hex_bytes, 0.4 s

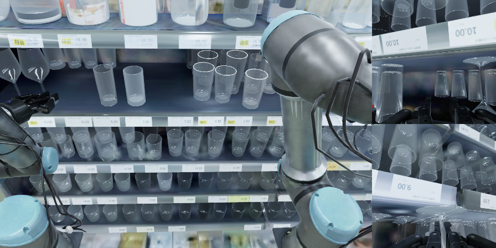R 545 510 729, -43 43 80, -88 0 -47, 8. L -447 477 738, 32 17 93, -95 -1 33, 32. Camera 557, 1 62 78, 100 -2 0

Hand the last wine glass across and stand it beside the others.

6FECE7A355667FB6D2FFD78A37C953B957FB8A4B0F
